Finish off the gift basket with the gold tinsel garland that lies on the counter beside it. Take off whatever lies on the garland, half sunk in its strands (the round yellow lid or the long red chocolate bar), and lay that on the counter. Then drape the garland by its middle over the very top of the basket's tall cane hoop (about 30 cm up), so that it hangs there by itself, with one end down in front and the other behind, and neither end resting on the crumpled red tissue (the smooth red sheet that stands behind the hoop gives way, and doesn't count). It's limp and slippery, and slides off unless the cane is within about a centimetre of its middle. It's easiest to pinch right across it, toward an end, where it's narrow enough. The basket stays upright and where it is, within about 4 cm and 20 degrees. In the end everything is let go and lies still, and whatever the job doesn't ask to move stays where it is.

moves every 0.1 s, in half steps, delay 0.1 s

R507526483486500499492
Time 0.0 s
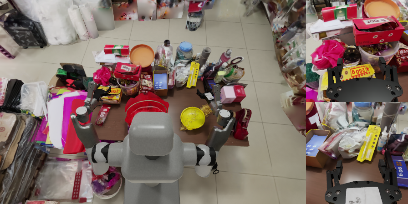C562 R589749407476530592597501525070e581772284 L426746407526527593596501472070e430771284

R511550465474500500492
R514544467478500498494
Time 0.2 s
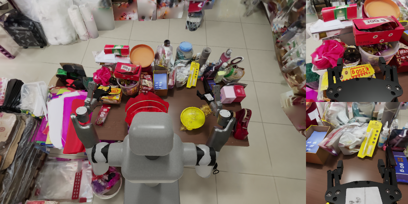C562 R590754403476539589597504525064e582771282 L426746407526527593596501472070e430771284

R514544467476500498490
R515554461470500498491
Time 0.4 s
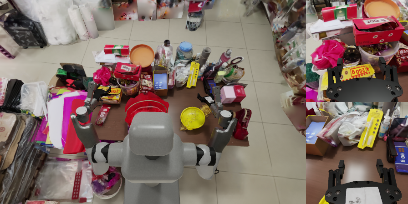C562 R591759400475546585597506525060e586770280 L426746407526527593596501472070e430771284

R516544467476500496494
R516546467476500498491
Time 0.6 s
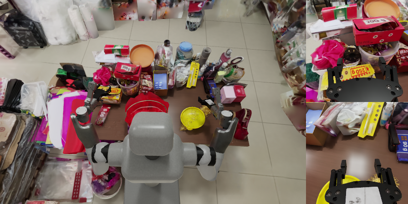C562 R592763396476554580597507524054e589768279 L426746407526527593596501472070e430771284

R515554461472500498492
R514546469476500498494
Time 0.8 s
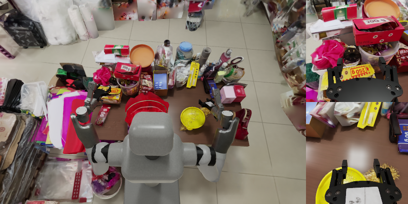C562 R593769392476562575597509523048e593767277 L426746407526527593596501472070e430771284

R514546467476500498490
R513550465474500498491
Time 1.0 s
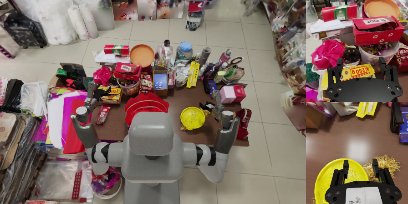C562 R594772390475566571597511524043e598763274 L426746407526527593596501472070e430771284

R517552465472502496495e617396459
R514540471478502496500e586418475
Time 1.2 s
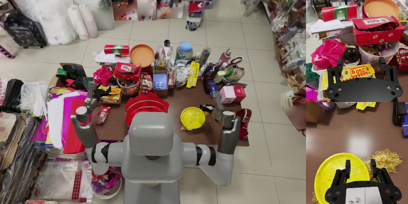C562 R595776387475571566597513522038e606756270 L426746407526527593596501472070e430771284

R514538471480500496491e555442488
R510532477482498495491
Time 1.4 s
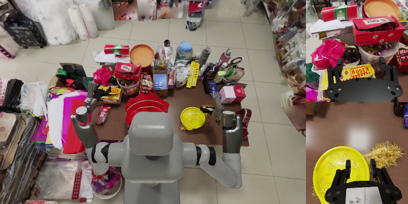C562 R596779384476576561597513521036e612750269 L426746407526527593596501472070e430771284

R509526483486500497494
R507520487490500499500
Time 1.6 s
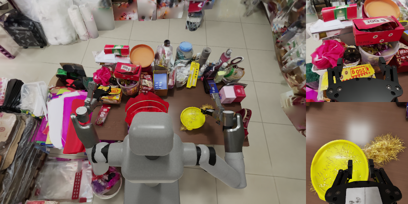C562 R597782383477579557597514520030e615747269 L426746407526527593596501472070e430771284

R505518488492500499500
R505514490494500498500
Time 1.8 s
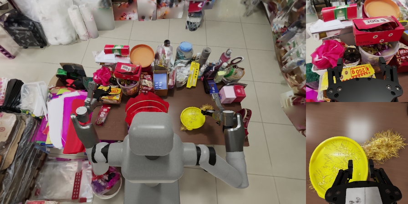C562 R597783382477580555597514520030e616745269 L426746407526527593596501472070e430771284

R503512490494500498500e522470498
R503512490492500499500e524464500
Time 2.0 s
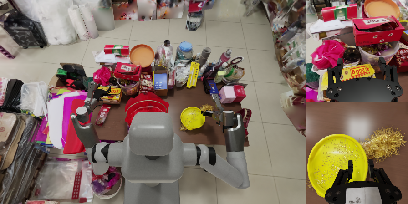C562 R597784381477581553597515519030e618743269 L426746407526527593596501472070e430771284

R507516489492500497500
R506512494
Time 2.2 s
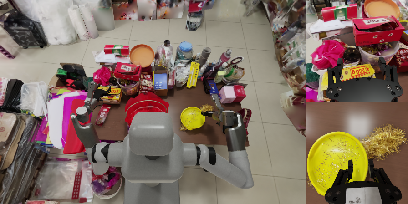C562 R598786380478583551597514519030e619741269 L426746407526527593596501472070e430771284

R502506496e512480499
Re512482499
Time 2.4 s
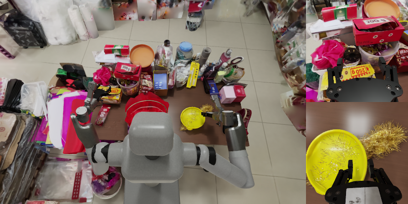C562 R598786379477583551597515519030e620740269 L426746407526527593596501472070e430771284

R504500498
R502500500
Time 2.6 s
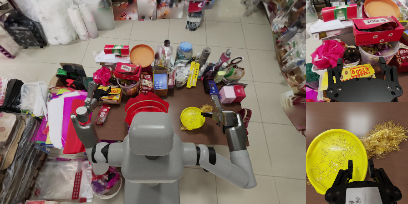C562 R598787379478583550597515519030e621738268 L426746407526527593596501472070e430771284

hold
hold
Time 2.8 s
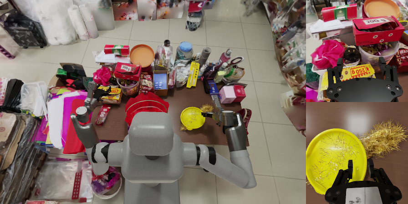C562 R598787379478584550597514519030e621738268 L426746407526527593596501472070e430771284

hold
R502518504496500504500
R504534506493500509500
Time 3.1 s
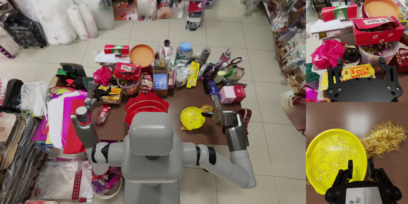C562 R598788379477584550597516519030e621738269 L426746407526527593596501472070e430771284

R506538504491500509500e526464520
R506532504492500507500e527456518
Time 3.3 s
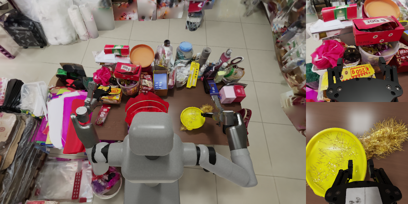C562 R598791380473584548596521518030e623735271 L426746407526527593596501472070e430771284

R510530499494500500500
R504518498
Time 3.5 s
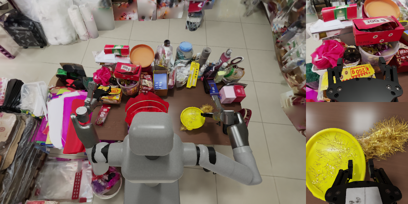C562 R599794380473585546596521518030e625733272 L426746407526527593596501472070e430771284

R500512500e515470509
R500512502e519464511
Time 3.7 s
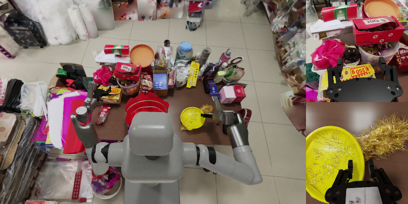C562 R598794381472584547596522518030e626730273 L426746407526527593596501472070e430771284

R506520494
R502520496
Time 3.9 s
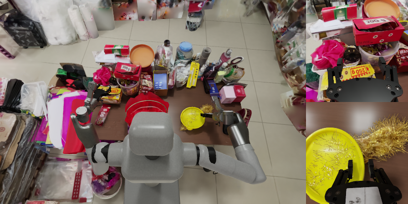C562 R599796381472584546596522518030e627728273 L426746407526527593596501472070e430771284

R502518498
R500512500e509480509
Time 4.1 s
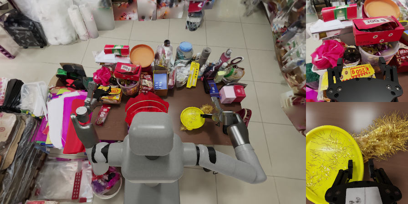C562 R599798380472585546596522518030e628727274 L426746407526527593596501472070e430771284

R500506500498500500470e509480507
R504506496498498498470
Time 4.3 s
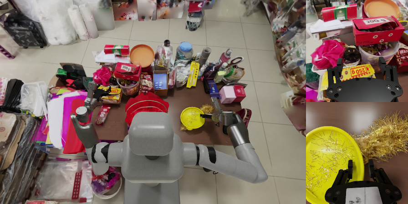C562 R599799381472585546596522518018e628726274 L426746407526527593596501472070e430771284

R502502498500500500483
R502502498500500500495
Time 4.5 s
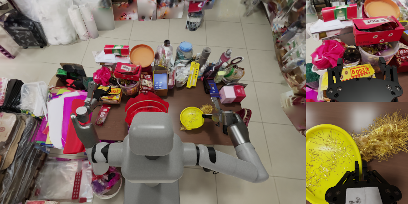C562 R599799380472585545596522518006e629725275 L426746407526527593596501472070e430771284

R502502500500500500495
R500500500500500500495
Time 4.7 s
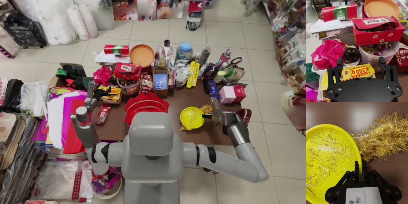C562 R599799380472585545596522518006e629725274 L426746407526527593596501472070e430771284

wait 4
R500476500
R500450498
R498436502
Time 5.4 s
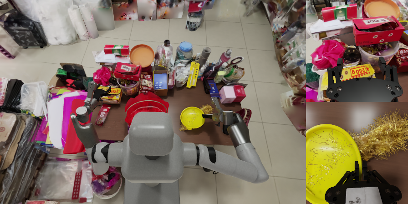C562 R599794380472585545596522518006e628725274 L426746407526527593596501472070e430771284

R498438502e506478498
R498464502e508478501
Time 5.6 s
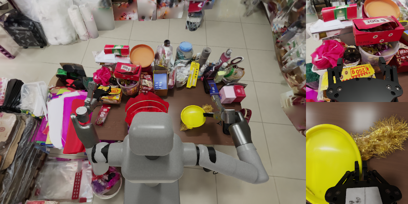C562 R599788380472584545596523518006e629724273 L426746407526527593596501472070e430771284

R500490500
hold
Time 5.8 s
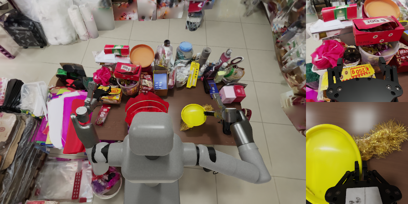C562 R599787380472585545596522518006e629723273 L426746407526527593596501472070e430771284

hold
hold
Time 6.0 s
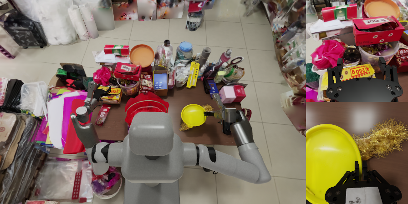C562 R599787380472585545596522518006e630722274 L426746407526527593596501472070e430771284

R496500530500502502495
R495502561502504504495
R499502566
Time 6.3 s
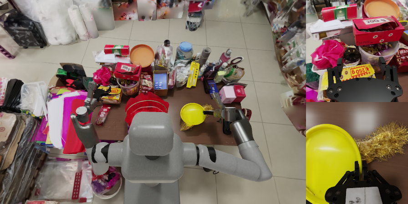C562 R597787386471584547596524517006e631717279 L426746407526527593596501472070e430771284

R501504564502502500495e507486566
R505504568502504500495e486568549
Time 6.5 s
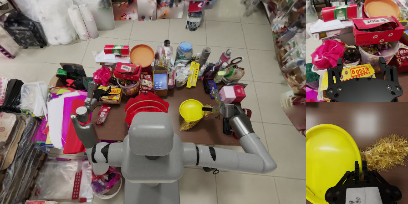C562 R598788391472584546596523516006e632716286 L426746407526527593596501472070e430771284

R490496579504504506495e478592550
R482488586507504508495
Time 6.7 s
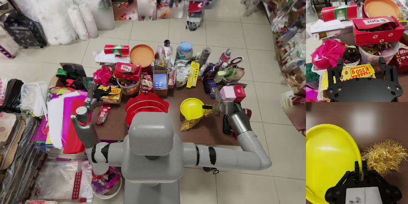C562 R598789398471584547596525515006e631723290 L426746407526527593596501472070e430771284

R488492583506504506495
R487496573504504506495
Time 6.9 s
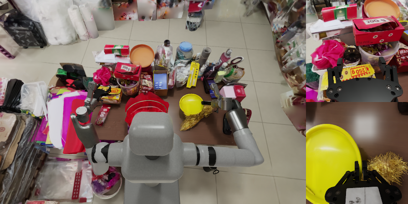C562 R597789406471582549596525513006e628730296 L426746407526527593596501472070e430771284

R487504569504504506495
R489512571504504506495e478518558
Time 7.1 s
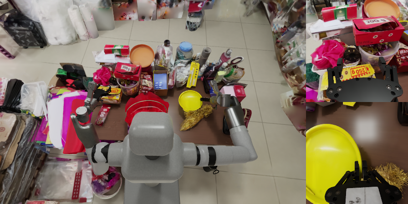C562 R596789413471581550596526512006e625734302 L426746407526527593596501472070e430771284

R490512551502504506495e487502545
R495528538
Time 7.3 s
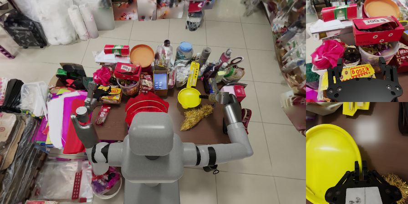C562 R595791418470580551595529511006e623735306 L426746407526527593596501472070e430771284

R496544532
R492542521
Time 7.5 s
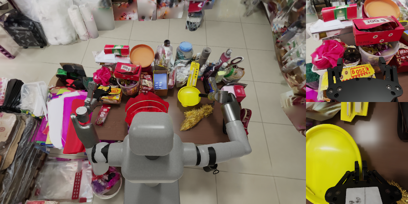C562 R595796422470580552595528511006e622736309 L426746407526527593596501472070e430771284

R497532512
R498532504
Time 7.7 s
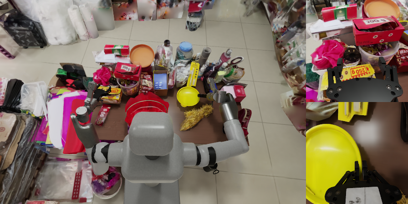C562 R595799423470580552595528511006e620737311 L426746407526527593596501472070e430771284

R498532500
R498528498
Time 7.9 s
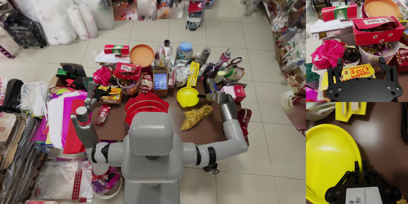C562 R595802423470580552595528511006e620738311 L426746407526527593596501472070e430771284

R498522498e500496504
R498518498e502494504
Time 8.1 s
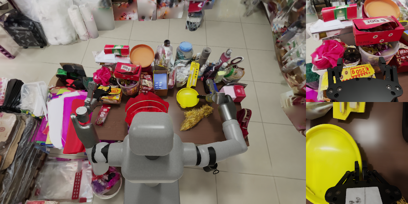C562 R594804423470580552595529511006e620738311 L426746407526527593596501472070e430771284

R502514500
R502512502
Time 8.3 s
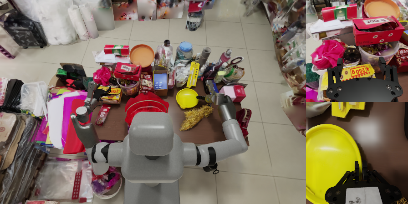C562 R595806423470580552595529511006e620738312 L426746407526527593596501472070e430771284

R500514502
R498514502
